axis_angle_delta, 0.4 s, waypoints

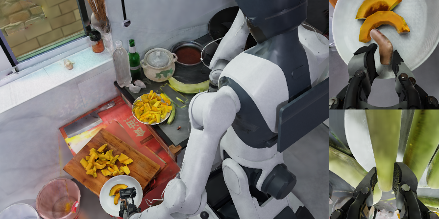R 317 -98 45, 16 -5 -99, -68 72 -15, 25. L 108 561 -81, 72 -7 -69, -32 -92 -24, 22. Camera -392 706 1326, 48 -35 -80, -58 -81 0

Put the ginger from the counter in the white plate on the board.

right position: 0.4 0.1 0.2; rotation: 0.14 -0.73 0.67 1.2; gripper: 0.0
left position: -0.1 -0.2 -0.1; rotation: -0.61 0.60 -0.51 0.4; gripper: 0.0
